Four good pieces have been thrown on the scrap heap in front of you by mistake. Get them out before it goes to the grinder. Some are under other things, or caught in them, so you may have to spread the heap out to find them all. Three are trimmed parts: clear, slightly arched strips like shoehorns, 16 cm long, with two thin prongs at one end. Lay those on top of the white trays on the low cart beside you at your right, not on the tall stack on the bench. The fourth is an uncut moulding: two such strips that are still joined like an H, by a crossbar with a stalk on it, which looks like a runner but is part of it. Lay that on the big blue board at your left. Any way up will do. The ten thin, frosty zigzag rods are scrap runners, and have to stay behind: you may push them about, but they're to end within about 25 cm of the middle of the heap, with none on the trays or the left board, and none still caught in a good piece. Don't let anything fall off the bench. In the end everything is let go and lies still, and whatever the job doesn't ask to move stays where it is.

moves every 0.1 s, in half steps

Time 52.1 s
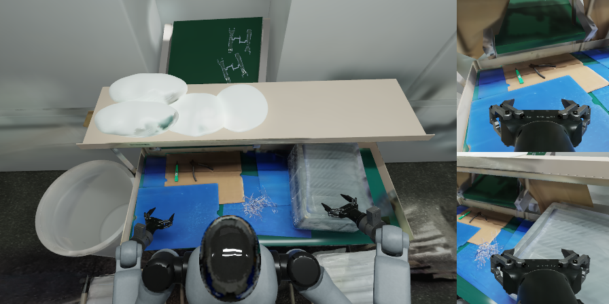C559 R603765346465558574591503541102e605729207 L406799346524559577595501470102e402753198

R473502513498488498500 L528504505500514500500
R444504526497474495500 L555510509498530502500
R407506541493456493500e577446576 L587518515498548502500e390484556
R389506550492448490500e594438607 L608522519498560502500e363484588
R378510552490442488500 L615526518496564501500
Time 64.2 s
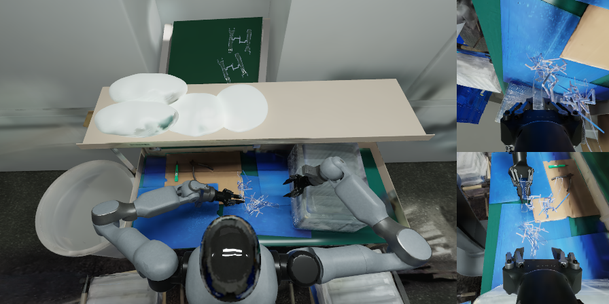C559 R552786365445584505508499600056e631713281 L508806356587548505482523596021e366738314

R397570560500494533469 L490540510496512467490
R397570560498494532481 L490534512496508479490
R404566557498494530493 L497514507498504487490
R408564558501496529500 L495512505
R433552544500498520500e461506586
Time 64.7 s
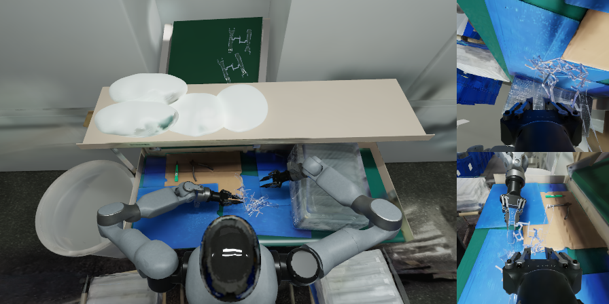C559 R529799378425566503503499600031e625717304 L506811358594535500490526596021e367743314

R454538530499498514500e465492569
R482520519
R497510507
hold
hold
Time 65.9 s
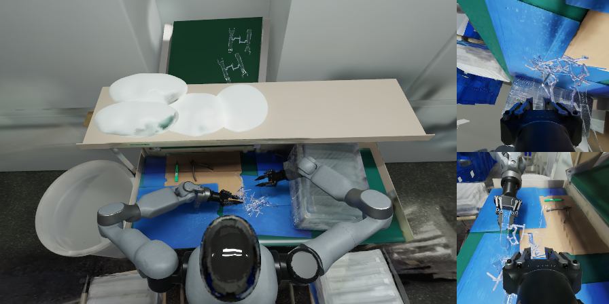C559 R523805382422562501502500600028e620715314 L506811357594535499491526596021e368743314

R459518492495482475485
R441518489495478473489
R444524485495478473500e439466576
R454534485497488483500e451478556
R463536493501496494500
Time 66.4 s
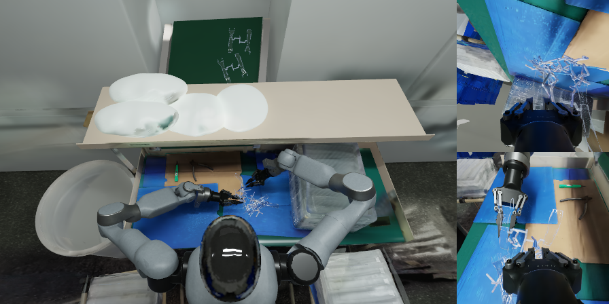C559 R510811381436576490489503599015e609711329 L506811357594535499491526596021e368743314

R478536490
R481528490
R493514495498500500485
R498506498498500500485e493492507
R500502498500500500492e495490505
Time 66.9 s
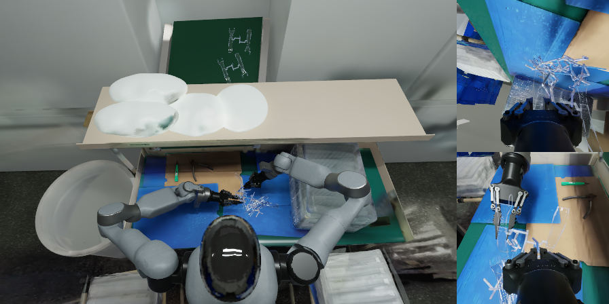C559 R507815379436576489489504599007e606712331 L506811357594535499491527596021e368743314

R502502500500500500494
R500502498500500500494
R500502498500500500494
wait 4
L500512500
L500526500
L500534500
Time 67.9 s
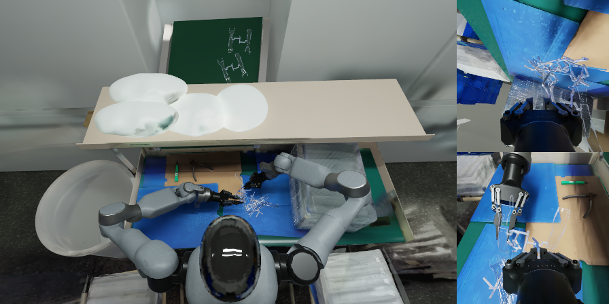C559 R507816379436576490489504599007e606711332 L507813358594534500491526596021e368744314

Re493486507 L496538499
R482502499e483488515 L497528495
R466508498 L495520495
R465520491 L498504500
R465522489
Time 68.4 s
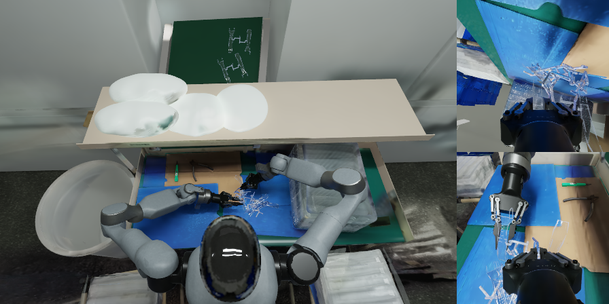C559 R501818379436576490489504599006e603711334 L506817357594535499491527596021e369746315

R479512492
R493506497e488494508
Re493492507
R504504503
R506502503
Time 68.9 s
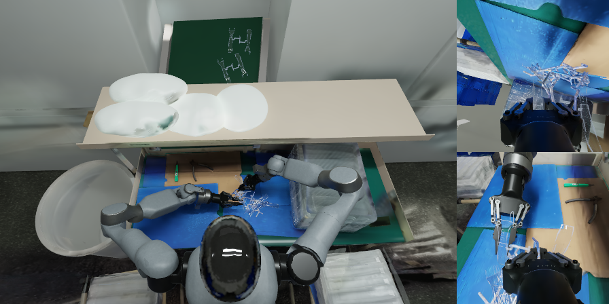C559 R499819377435576489488504599006e601711336 L506817357594535499491526596021e369746315

R504502503
R504502503
hold
hold
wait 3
R500500500500500500514
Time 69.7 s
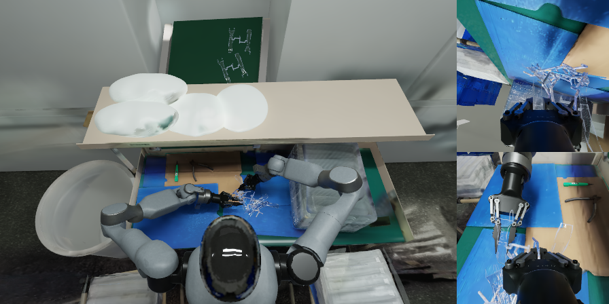C559 R499819378436576490489504599007e601711336 L506817357594535499491526596021e369746315

R500500500500500500506
hold
hold
hold
hold
R522474504
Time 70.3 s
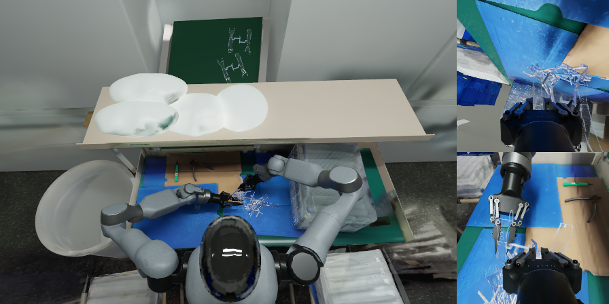C559 R499819378436576490489504599012e601711336 L506817357594535499491526596021e369746315

R543446508
R557438503494510501500
R557446489487518502500
R550468471475538505500
R541482465466554510500
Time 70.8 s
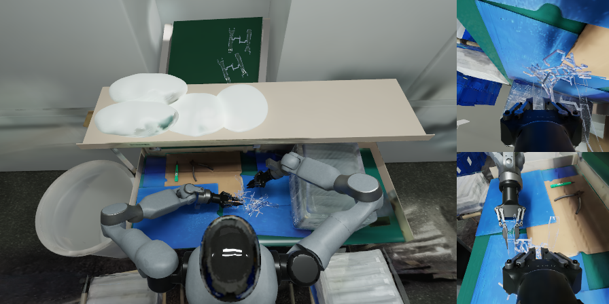C559 R513807377432573494510517598012e613705323 L506817357594535499491526596021e369746314

R539494457464558509500
R537496454464558509500
R524500458468550510500 L500482500
R515506466470546509500 L500464500
R488524467472542507500 L504454501
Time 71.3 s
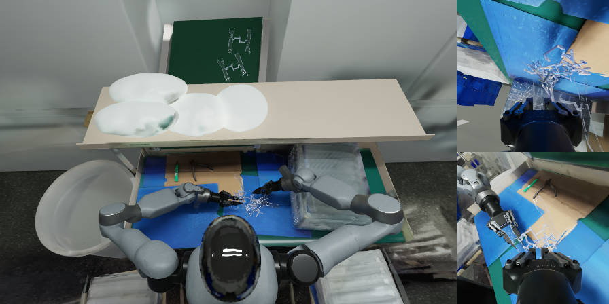C559 R520807370427568509551546573012e624709307 L506813358593536499490527596021e368744314

R468540465474540507500 L506456499
R460542466478532508500 L504474499
R462538474481524504500 L502488498
R476520485489512502500e490498522 L502496498
R488504490e493490515 L502496498
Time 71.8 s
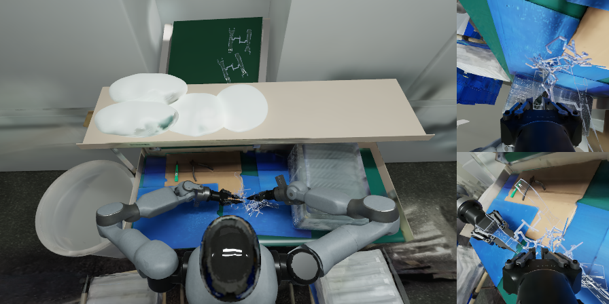C559 R513816365427567516564557551012e624713307 L506809358593535499491526596021e367742314

R499500496 L502496498
R496498497 L502496498
R496496497
R496498497
R497498495
R498498498
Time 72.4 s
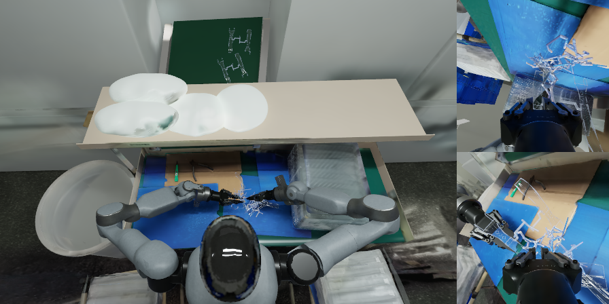C559 R513815365427567516564557552012e623712308 L506809357594535499491526596021e367742314

hold
hold
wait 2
R487510502500500500506
R475522503500500500506
R475526505500500498505
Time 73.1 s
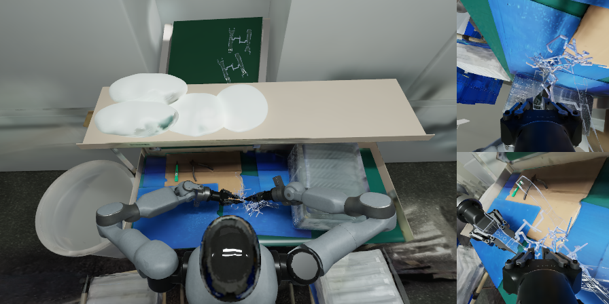C559 R510817365426566515563558552016e622713311 L506809357594535499491526596021e367742314

R483520505e479492537
R487516506e479488535
R491518504
R495512505500500498482
R499508504500500500482
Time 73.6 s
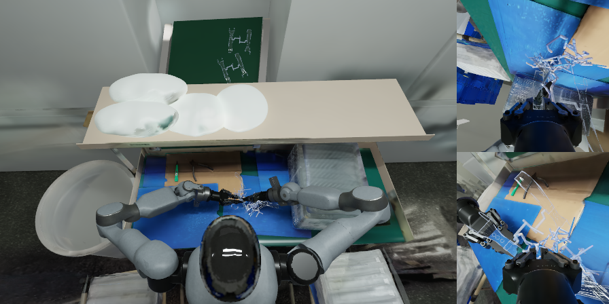C559 R506820366427566515563558552008e618713317 L506809358594535499491526596021e367742314

R504506503500500500490
R504504503
R504504503
R504504503
R504504503
R504502503
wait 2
R499512514
R495522528
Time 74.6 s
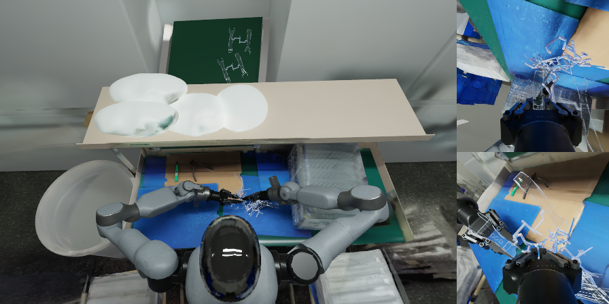C559 R505821367426566515562558552005e617713319 L506810358593536500490526596021e367742314

R503536529 L503496496
R514548525e473504536 L507492495
R507530507e481496525
R496506499 L495506505
R492492499 L495504505
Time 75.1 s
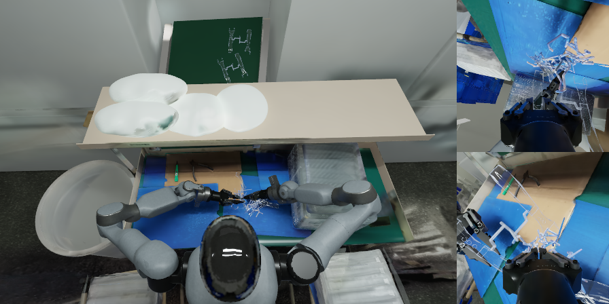C559 R507829371427567515564557551005e613714324 L507808357594535499491527596021e367742314

R492492499 L495504503
R493492497 L498504502
R493492497
R494494497
R496496497
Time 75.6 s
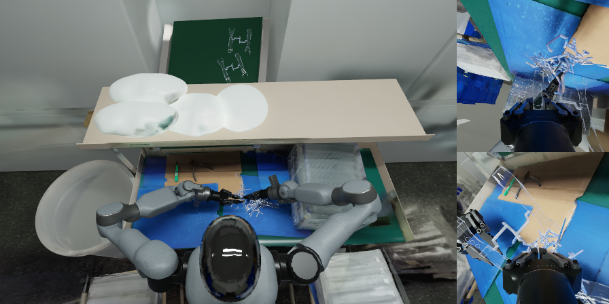C559 R507828371427567515563558552005e613714324 L506808358594535499491526596021e367742314

hold
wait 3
L480474500496498501490
L459448502490494500490
R500510502497500481497 L436428506478484498490
R497518506493500464497e456458547 L424432502466478498490
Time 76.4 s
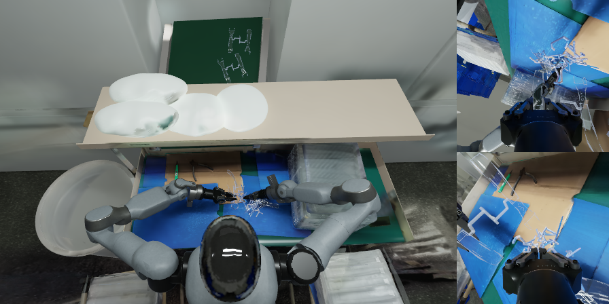C559 R507830371433573514569553549004e610712326 L496800358593536503482539590021e360735306

R486516508493498454497e432448567 L419454499455472500490
R493520507492496448497 L420468501449466498490
R491518502495496462497 L421480499447464498490
R490516508498498479497 L421486499447464500490
R503514507498500489514 L423494500445464500490
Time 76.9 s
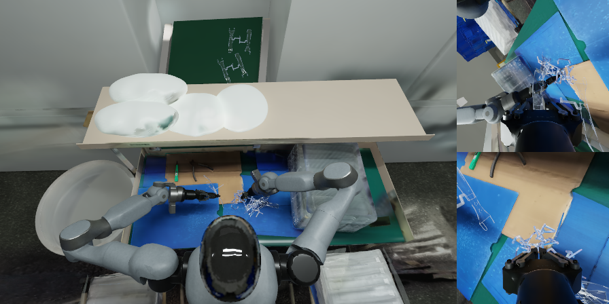C559 R505833372458590508581534547004e596705339 L476793360591539514460573556021e352725289

R505508507501500496514 L425496500447464498490
R520480502502500498510 L433504501447464500490
R533450498 L439508501445464500490
R538448501505478493521e507440483 L445510502447466498490
R536462501509454487520e480434500 L442514503447464500490
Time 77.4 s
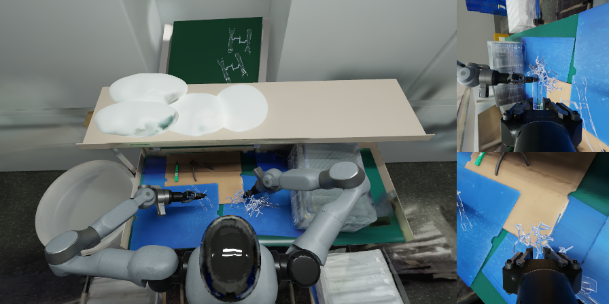C559 R509827371460591507579531553022e599698336 L459795361585548522452588497021e349718278

R536474505511442486514 L440520503445464500490
R539480509513440484500 L439522501447464500490
R539482509511440484500e444436514 L438524503447464500490
R535480509511440484500e434430516 L438522503447464500490
R542482512514438482500 L440522505447464500490
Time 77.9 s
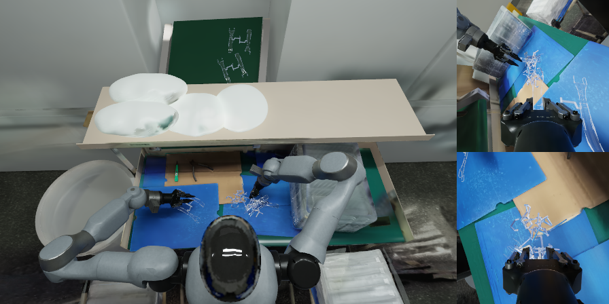C559 R518821371473596495534514593036e587682339 L442802361577560521466567434021e348715273

R539482507513438484500 L442522507447464500490
R537482509511440486500 L456530508463472501490
R535482507511438486500e453456499 L468538508477482502490
R537482509513438484500e458458496 L484558501486492499490
R538480505511438484500 L491572502
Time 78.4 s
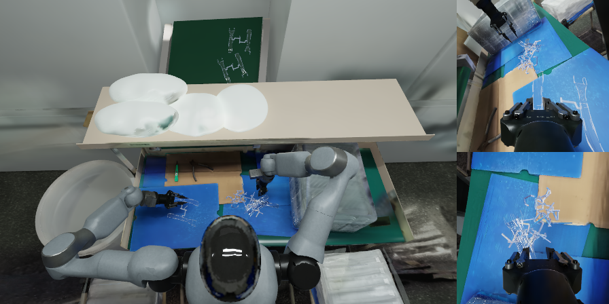C559 R527816372489599495478503597036e577672339 L433814363573565518479547414021e348716275

R533484500511440486500 L498558500
R530488502511444486500 L498538500e502524509
R525498499506460489500e503496496 L499516504e502518500
R522506500503474493500e518510499 L501504504
R520526500502490498500 L501496506
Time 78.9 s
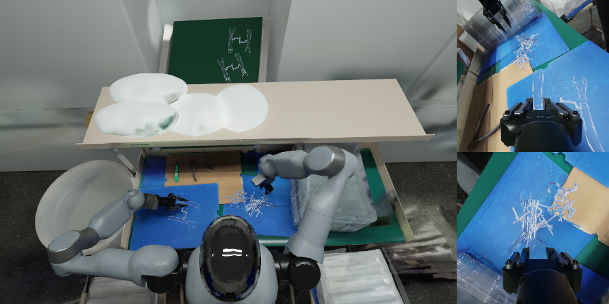C559 R535815372500600499443500582036e574668338 L433821363573566518480546414021e349720278

R523542498
R516530501
R505510505
R498500510e508506500
R497500507
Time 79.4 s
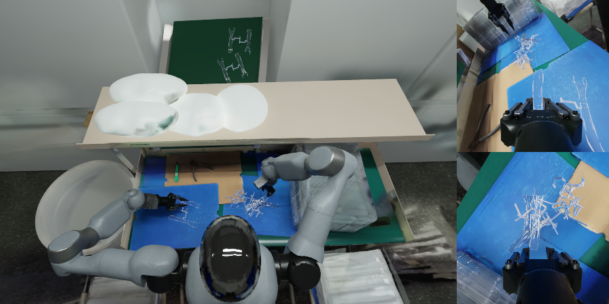C559 R537820372500600499443501582036e575671339 L433821363573565518480547414021e349720278

R497500504
R500500502
hold
R505522495500514500500 L500500498500500500522
R509544487500530500500 L500500498500500500522
R507556487500522502500 L477480494500500500518
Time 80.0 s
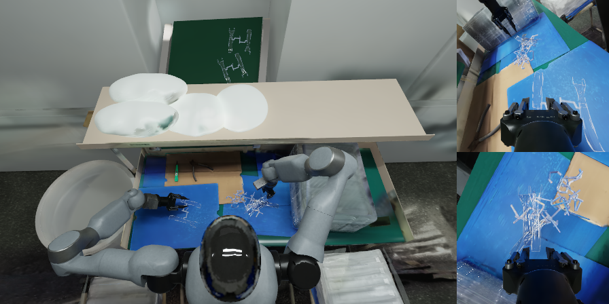C559 R538825371500600500453500589036e577676341 L432820362574565518480546414038e349720278

R501556492500508502500 L453460489500500500506
R502544498 L465440501
R502532500e508532512 L498430510
R500516502500500500464e507520505 L548442505493496497540
R498506500500502500464 L578464499483488495540
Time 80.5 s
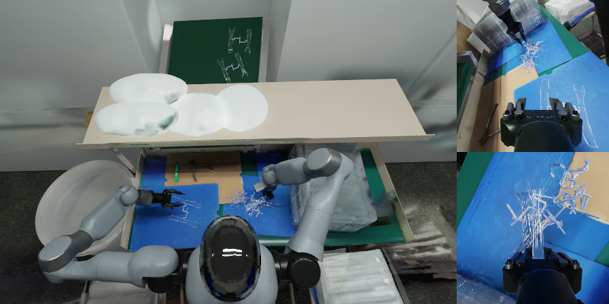C559 R538834370499600499456500590024e578683344 L432807363573566518484542411062e348716273

R500500500500500500476 L615492483467482492540
R498500500500500500478 L633510474457476490530
R498500500500500500478 L638518469456476487518
R500500500500500500478 L630520470456476487509
L596518476467482492500e514556533
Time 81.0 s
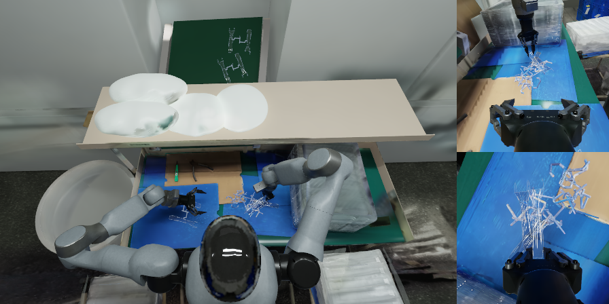C559 R538834370499600500456500590023e578683344 L463811358576564510508507401101e351725284

L567512482479488494500e513548519
L530504493491494496500
L509500498
hold
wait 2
R507466497
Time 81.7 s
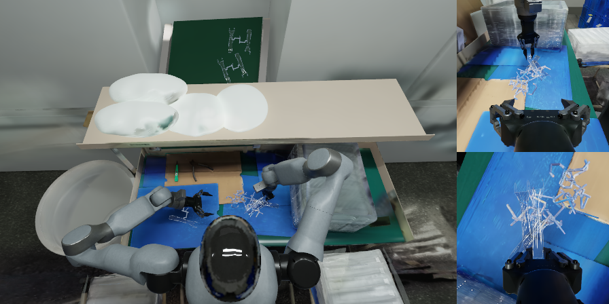C559 R539833370499600499456500590023e579682343 L469812356577563509511500401101e352731286

R515432495
R527424497
R538436495
R527466495
R509488498e514496488
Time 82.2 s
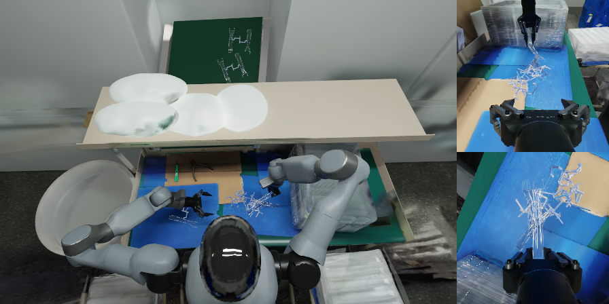C559 R544819370499600500456500590023e584672335 L469812356577563509511500401101e352731286

R501498494
R499500496
hold
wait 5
R503472486500508500490
R506442471500518502490
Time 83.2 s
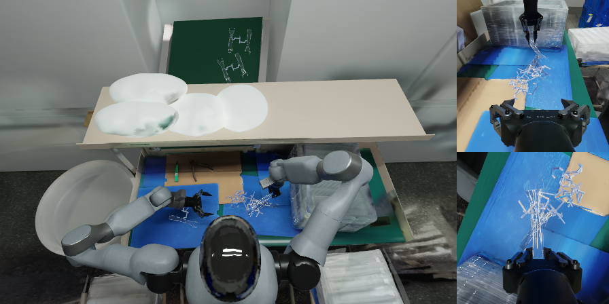C559 R545816367499600499460500592023e587670331 L469812356577563509511500401101e352731286

R508406457502526502490
R513384443502532502490
R514376438502534502490
R518378436504536503490
R538392430504538503490
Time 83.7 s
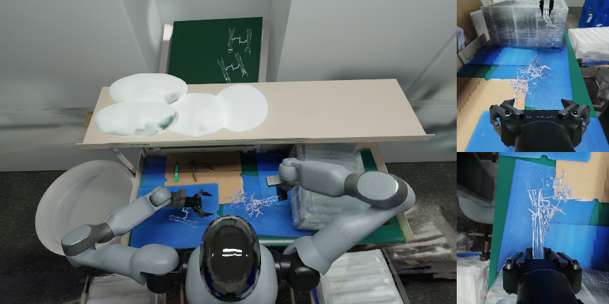C559 R550787352498600500490499600023e599655303 L469812356577563509511500401101e352731286

R558406421503542505490
R581440418503544505490e537478326
R597466421503544505490e514482330
R611486421502544502490
R613494422502542502490
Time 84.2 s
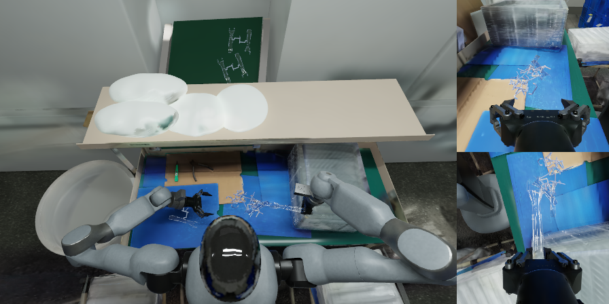C559 R571776334497600503525498597023e607651266 L469812356577563509511500401101e352731286

R611498421501542504490e451478373
R615498422504542503490e431468393
R622498424504544501490
R622498424502544500490
R617508419502546500490
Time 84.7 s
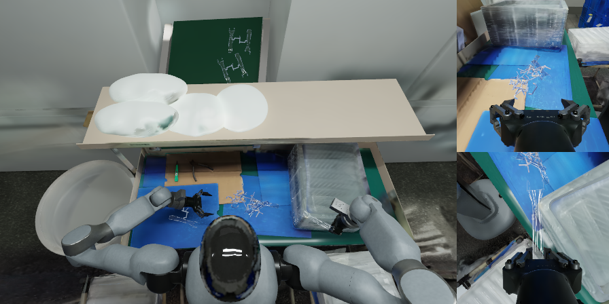C559 R602776312495600505560499580023e594647239 L469812356577563509511500401101e352731286

R611518411502548502490
R594538404502542500490
R583552398502536498490
R555568392502532502490
R545578393502530500490
